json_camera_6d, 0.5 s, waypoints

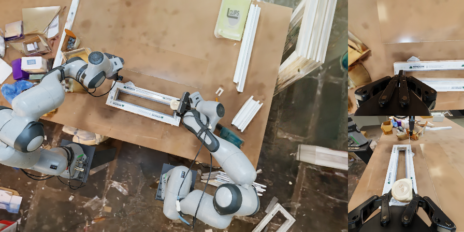R 16 -63 1309, -61 -11 78, 32 -94 12, 62. L -365 -232 1324, -1 10 99, 94 33 -2, 2. Camera 1436, 1 -10 -99
{"right": {"position": [0.016, -0.063, 1.309], "rotation": [-0.724, -0.325, -0.608, 0.320, -0.940, 0.121], "gripper": 0.062}, "left": {"position": [-0.365, -0.232, 1.324], "rotation": [0.327, -0.939, 0.101, 0.945, 0.327, -0.024], "gripper": 0.002}}

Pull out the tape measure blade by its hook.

{"right": {"position": [0.077, -0.068, 1.342], "rotation": [-0.765, -0.179, -0.619, 0.139, -0.984, 0.113], "gripper": 0.023}, "left": {"position": [-0.401, -0.172, 1.350], "rotation": [0.143, -0.985, 0.096, 0.990, 0.143, 0.000], "gripper": 0.000}}
